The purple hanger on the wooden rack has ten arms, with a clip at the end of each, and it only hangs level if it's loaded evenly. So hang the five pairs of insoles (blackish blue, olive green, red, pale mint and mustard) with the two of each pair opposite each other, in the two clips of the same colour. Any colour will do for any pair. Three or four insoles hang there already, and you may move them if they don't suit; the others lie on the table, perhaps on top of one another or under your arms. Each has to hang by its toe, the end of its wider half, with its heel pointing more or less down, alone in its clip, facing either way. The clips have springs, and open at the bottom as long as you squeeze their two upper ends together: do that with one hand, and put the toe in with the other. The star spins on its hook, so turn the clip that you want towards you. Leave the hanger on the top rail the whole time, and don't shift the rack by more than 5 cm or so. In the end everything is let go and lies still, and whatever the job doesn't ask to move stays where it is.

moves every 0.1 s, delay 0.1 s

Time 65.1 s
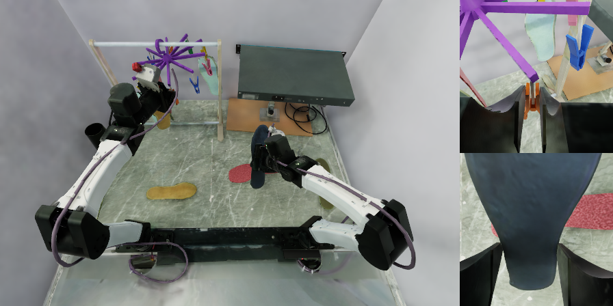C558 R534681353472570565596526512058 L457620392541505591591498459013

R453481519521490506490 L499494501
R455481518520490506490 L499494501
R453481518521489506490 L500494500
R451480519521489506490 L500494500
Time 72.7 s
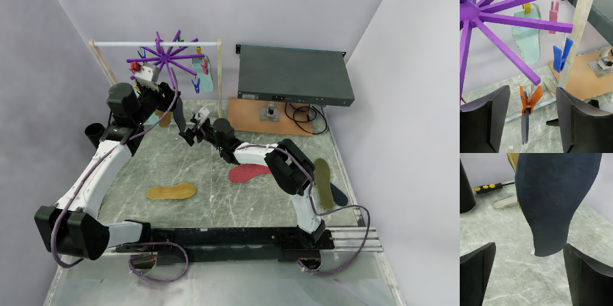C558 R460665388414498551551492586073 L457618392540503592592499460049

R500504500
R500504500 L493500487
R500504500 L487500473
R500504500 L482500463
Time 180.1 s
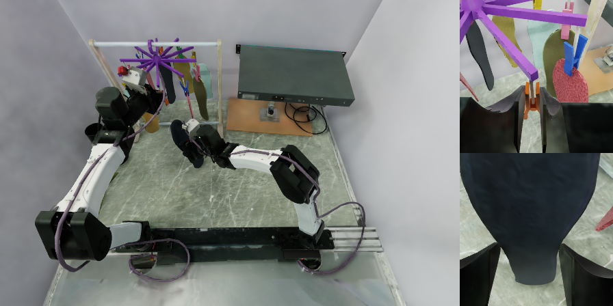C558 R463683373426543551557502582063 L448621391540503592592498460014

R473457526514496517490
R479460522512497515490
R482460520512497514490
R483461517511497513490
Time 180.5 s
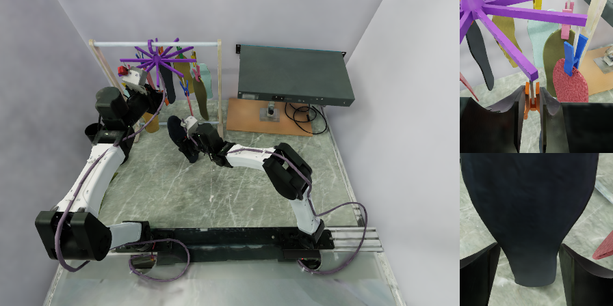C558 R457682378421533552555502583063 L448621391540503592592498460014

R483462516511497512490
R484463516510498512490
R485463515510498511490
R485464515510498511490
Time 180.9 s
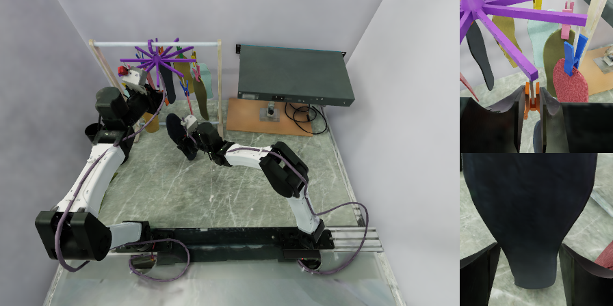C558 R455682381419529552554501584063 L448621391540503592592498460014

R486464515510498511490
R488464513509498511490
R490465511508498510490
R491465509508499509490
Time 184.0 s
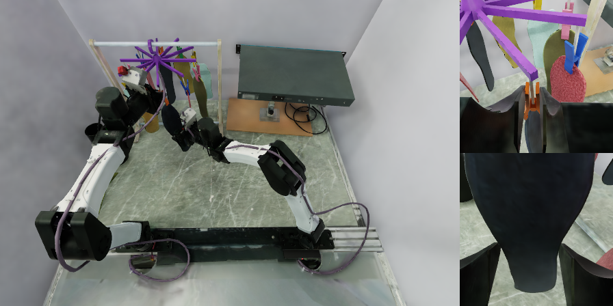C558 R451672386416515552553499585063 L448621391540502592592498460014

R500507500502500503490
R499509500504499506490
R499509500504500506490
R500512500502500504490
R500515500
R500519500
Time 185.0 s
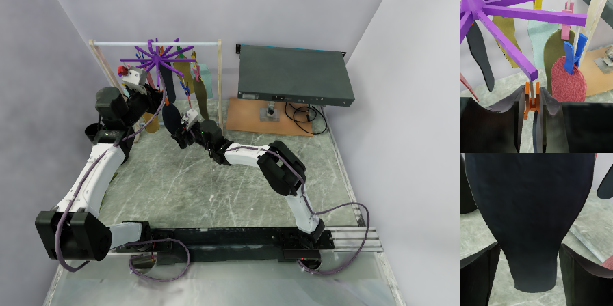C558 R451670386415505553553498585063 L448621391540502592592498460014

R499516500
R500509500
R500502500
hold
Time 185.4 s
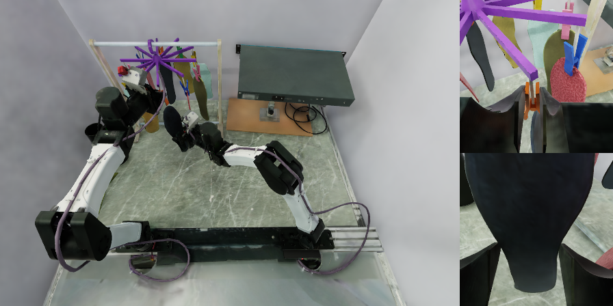C558 R451675386415508553553499585063 L448621391540502592592498460014

R500498500
R500498500
R500498500
R500498500
R500498500
hold
R500498500
hold
R502495499
R505492498
R505492497
R504490498
R503477499
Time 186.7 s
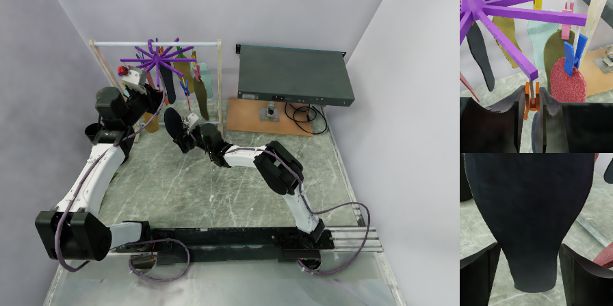C558 R452677386416510553553499585063 L448621391540502592592498460014

R502466500
R501455500
R500445501502500502490
R499446502503500503490
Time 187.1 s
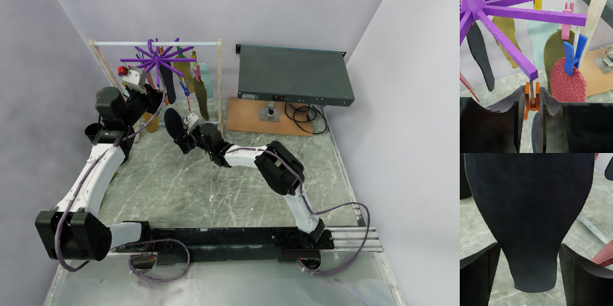C558 R452676385416512553553499585063 L448621391540502592592498460014

R499453502503500503490
R501465501503500503490
R501475500
R501477500
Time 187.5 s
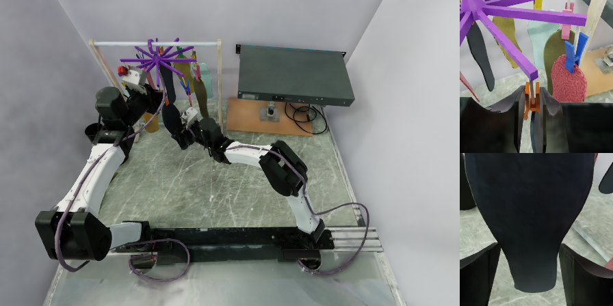C558 R451669386416510553553499585063 L448621391540502592592498460014

R501477500
R501476500
R500477501502500502490
R500483501
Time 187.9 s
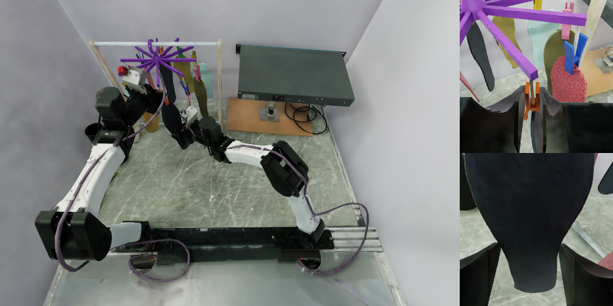C558 R452666386416510553553499585063 L448621391540502592592498460014

R500493501
hold
hold
hold
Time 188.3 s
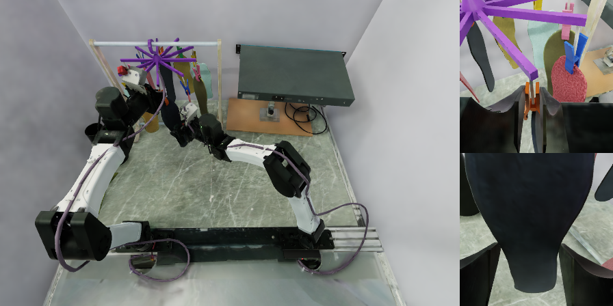C558 R452663386415509553553499585063 L448621391540502592592498460014

hold
R500500501501500500516 L500501500500500501537
R500501501501500500516 L500501500500500501537
R500501501500500500515 L500501500500500500532
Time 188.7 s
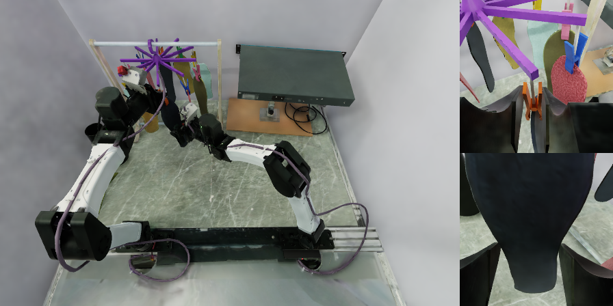C558 R451663386415509553553499585069 L448620391540501592592498460032

L500504500
L500508499497500500500
L500508499497500500500
L500508499497500500500
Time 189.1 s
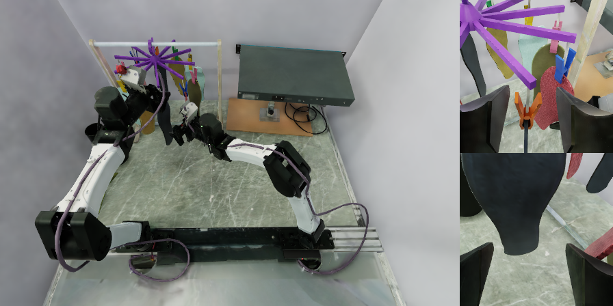C558 R452663386416508553553499585078 L448619392540499592592499460050

L500508499497500500500
L500508499497500500500
L500508499497500500500
L500507499
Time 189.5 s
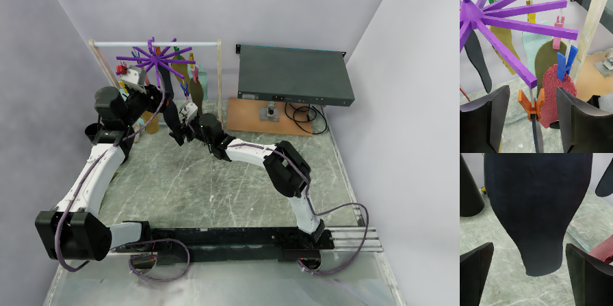C558 R452663386415508553553499585078 L448619392540500592592499460050

L494506486
L488504472
L483504460
L485502467
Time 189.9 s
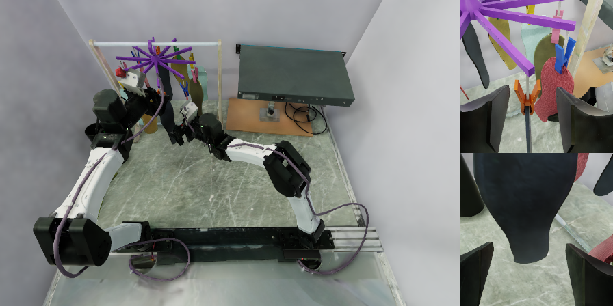C558 R452663386415508553553499585078 L448620389540501592592498460050

R507503491 L486505468
R515504483 L488512468496502500500
R523507475 L484520463494502500500
R521504477 L488516470495502500500
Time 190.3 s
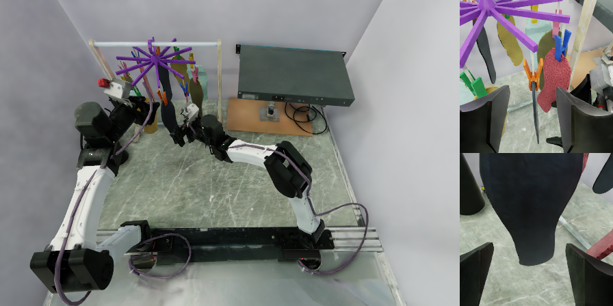C558 R454664384416509553553499585078 L441617376538498592592500462050

R523500475 L495512482496503500500
R524500475 L502514496495504499500
R526506472 L502519503494503499500
R518505478 L500518505494502499500
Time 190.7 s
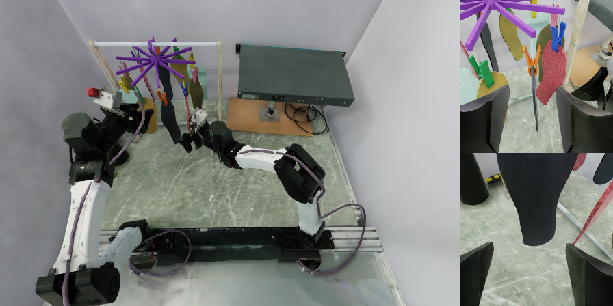C558 R461664378415508553553499585078 L439616368539498592592501461050

R515503482 L499516505495501499500
R513505484 L499516505496501499500
R515509483 L498514504496500499500
R514509484 L498509503
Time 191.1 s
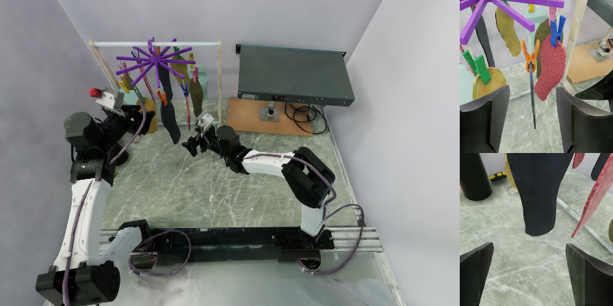C558 R466663374415507553553499585078 L439619369540501592592499460050

R512507486
R511507488 L500497500
R510508488 L500497500
R511510489 L500497500
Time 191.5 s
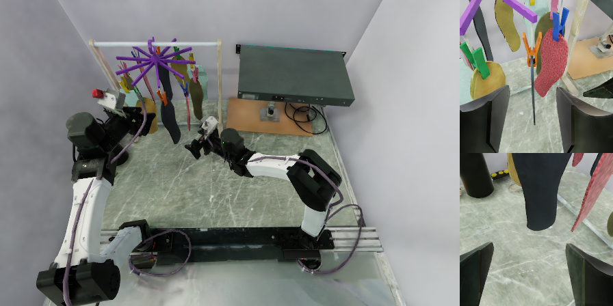C558 R469663371415506553553499585078 L439621370540502592592498460050

R511511489 L500497500
R509511491 L500497500
R506510493 L500497500
R505510494 L500497500
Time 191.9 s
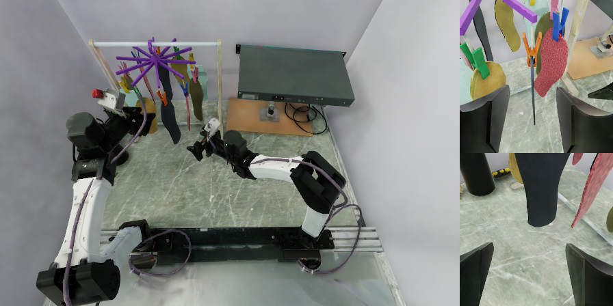C558 R471663369415506553553499585078 L439621370540502592592498460050

R504510495 L500497500
R504510495 L500497500
R504510495 L500497500
R504510495 L500497500
R502506496 L500497500
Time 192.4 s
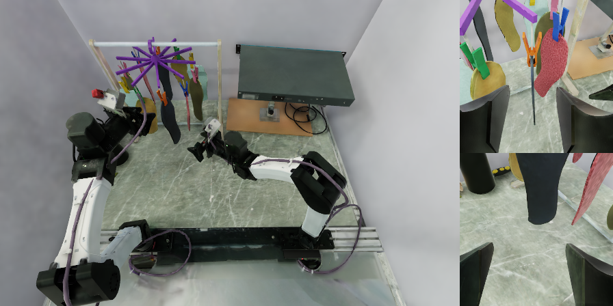C558 R472664369415507553553499585078 L439621370540502592592498460050

R500503497 L500497500
L500497500
L500498500
L500498500
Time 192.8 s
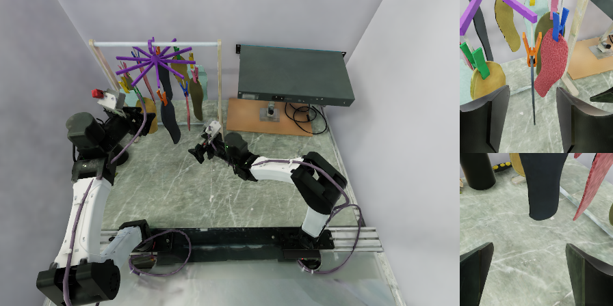C558 R472665368415508552553499585078 L439621370540502592592498460050

hold
hold
hold
hold
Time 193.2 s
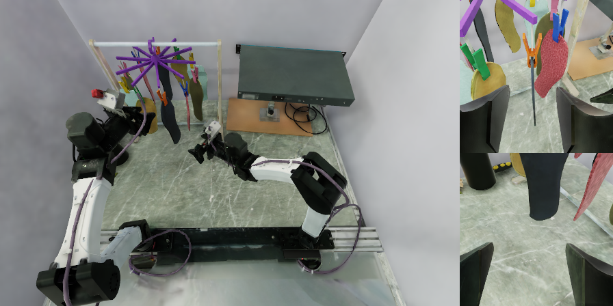C558 R472665368415508553553499585078 L439621370540502592592498460050

hold
hold
hold
hold
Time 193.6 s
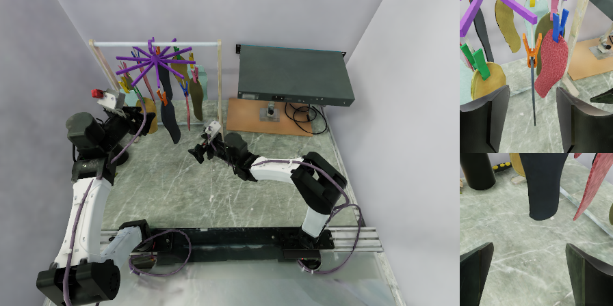C558 R472665368415508553553499585078 L439621370540502592592498460050

hold
hold
hold
hold
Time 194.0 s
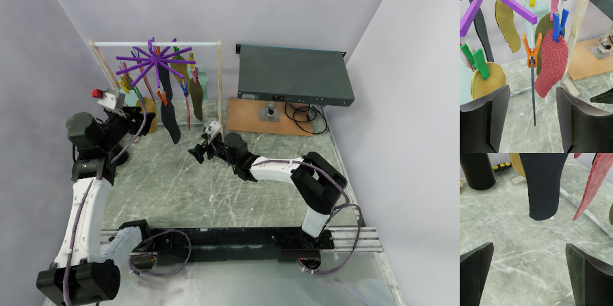C558 R472665368415508553553499585078 L439621370540502592592498460050

hold
hold
hold
hold
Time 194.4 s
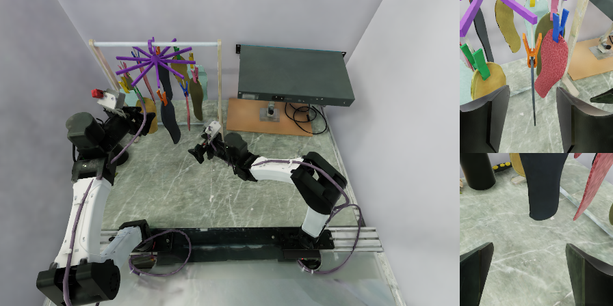C558 R472665368415508553553499585078 L439621370540502592592498460050

done
